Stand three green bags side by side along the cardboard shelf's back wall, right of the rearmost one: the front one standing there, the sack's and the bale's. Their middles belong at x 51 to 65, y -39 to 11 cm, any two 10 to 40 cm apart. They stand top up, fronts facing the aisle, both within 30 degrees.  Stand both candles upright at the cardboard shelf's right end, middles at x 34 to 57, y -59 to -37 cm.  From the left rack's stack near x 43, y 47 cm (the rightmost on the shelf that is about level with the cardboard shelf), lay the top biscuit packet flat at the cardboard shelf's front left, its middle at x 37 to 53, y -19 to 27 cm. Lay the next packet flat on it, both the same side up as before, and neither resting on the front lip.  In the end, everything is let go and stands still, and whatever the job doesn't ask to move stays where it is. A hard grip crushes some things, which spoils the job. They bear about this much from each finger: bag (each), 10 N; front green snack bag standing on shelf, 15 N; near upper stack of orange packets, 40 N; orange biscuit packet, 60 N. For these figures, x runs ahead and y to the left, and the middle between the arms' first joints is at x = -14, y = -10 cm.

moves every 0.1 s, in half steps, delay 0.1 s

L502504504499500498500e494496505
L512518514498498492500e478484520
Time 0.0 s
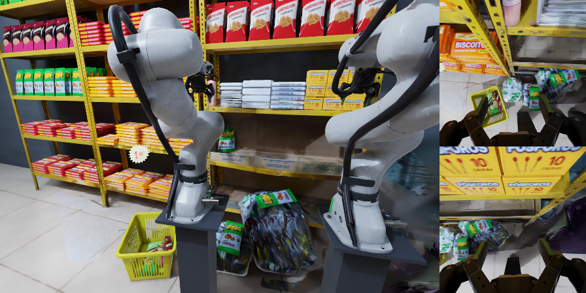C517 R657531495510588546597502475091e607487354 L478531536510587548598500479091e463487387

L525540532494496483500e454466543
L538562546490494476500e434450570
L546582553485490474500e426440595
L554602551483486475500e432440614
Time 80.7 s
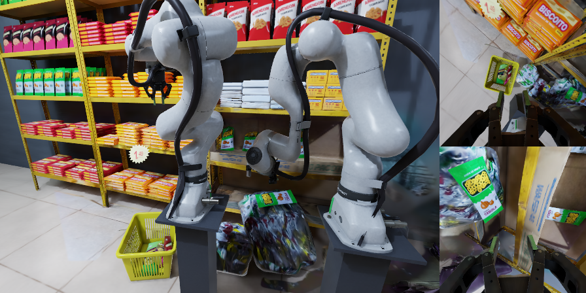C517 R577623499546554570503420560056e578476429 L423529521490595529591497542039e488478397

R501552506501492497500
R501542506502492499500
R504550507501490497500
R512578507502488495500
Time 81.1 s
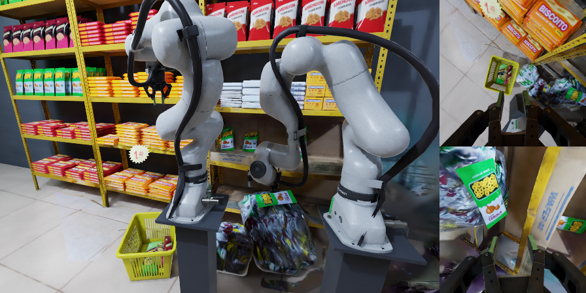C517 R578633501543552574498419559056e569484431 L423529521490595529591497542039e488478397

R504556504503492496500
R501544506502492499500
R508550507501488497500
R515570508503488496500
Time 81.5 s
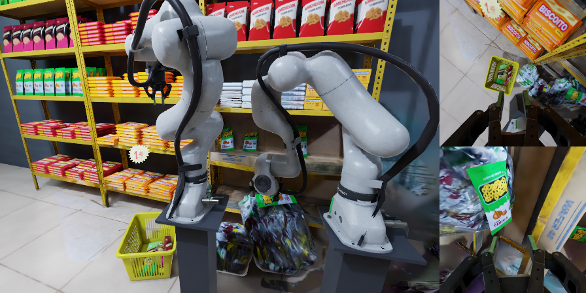C517 R580644502539550578490418557056e559496433 L423529521490595529591497542039e488478397

R507554505502492499500
R501534506500494500500
R505526506500494500500
R511536504502494499500
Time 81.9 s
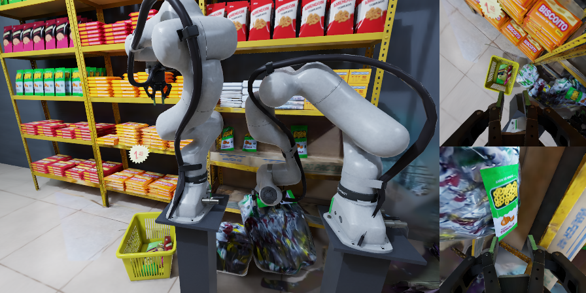C517 R581654503534548581485418555056e553507434 L423529521490595529591497542039e488478397

R505534502502494499500
R501524502
R502516504500496500500
R504516503
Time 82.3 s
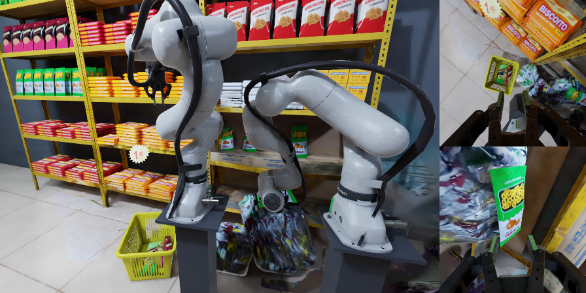C517 R583660504532547582482418554056e550513435 L423529521490595529591497542039e488478397

R505516502
R503516501500498500500
R503516501
R503512501
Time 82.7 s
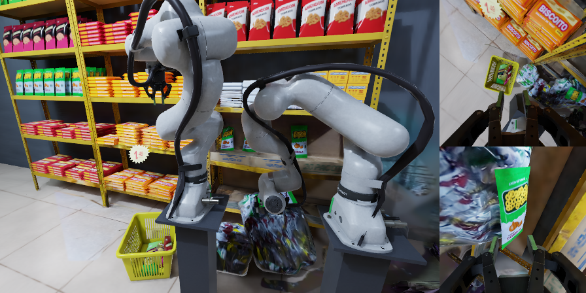C517 R583663504530547583481418553056e549516435 L423529521490595529591497542039e488478397

R500506500
hold
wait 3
R511522517516500501500
R520542537530500503500
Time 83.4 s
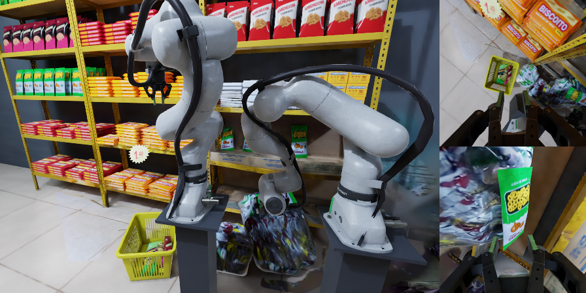C517 R584664505530545584482417552056e548520436 L423529521490595529591497542039e488478397

R518546527525500501500
R512540525523500502500
R510528538529502504500
R516532528523502502500
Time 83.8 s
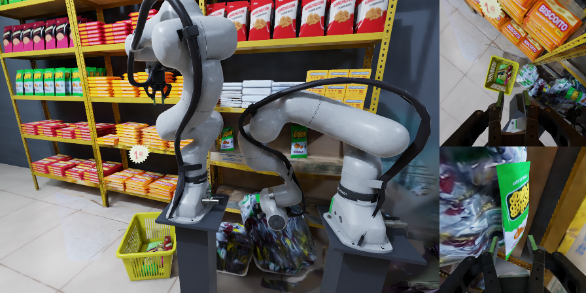C517 R587671512529529591483408534056e545536435 L423529521490595529591497542039e488478397

R513526522512500501500
R501498529505500502500
R503492538
R508502534
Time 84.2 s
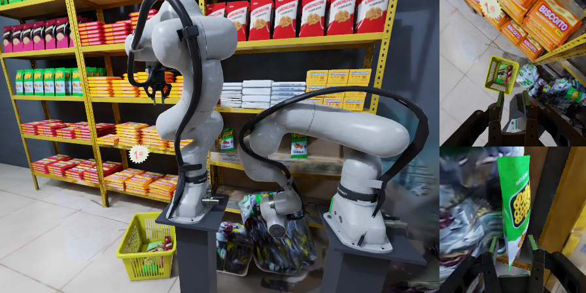C517 R590675519529520593484405526056e545546436 L423529521490595529591497542039e488478397

R503500519
R501500515
R503500514
R504500521
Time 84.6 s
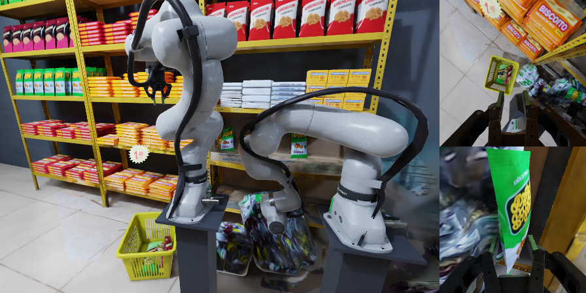C517 R590674523529520593484405525056e546547439 L423529521490595529591497542039e488478397

R503504514
R502492513
R503480514
R501482511e503482510
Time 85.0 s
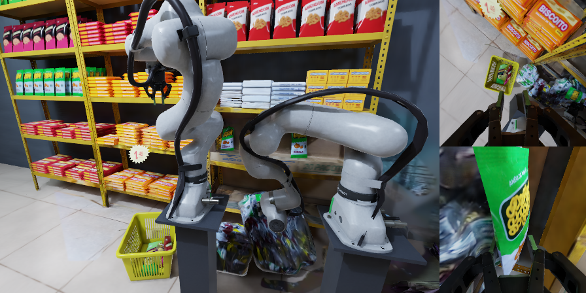C517 R591673526529520593484405525056e546547440 L423529521490595529591497542039e488478397

R499494503e502490508
hold
hold
hold
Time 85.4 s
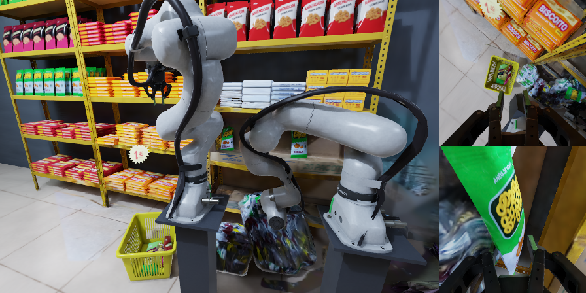C517 R591672527530521593484405526056e546545441 L423529521490595529591497542039e488478397

hold
R498496501504498494495
R496492500507494488495
R496492496509492487491
R495494494507492488495
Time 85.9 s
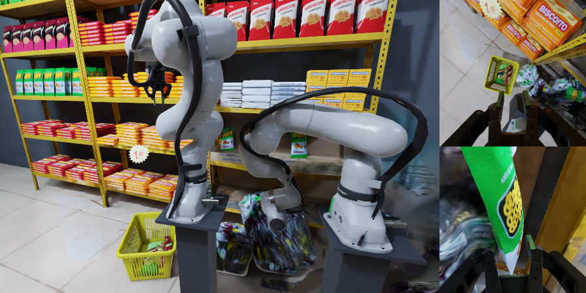C517 R591671527528516595478405522050e546547440 L423529521490595529591497542039e488478397

R496492496507494488491
R495492498508494489495
R497496499505496493495
hold
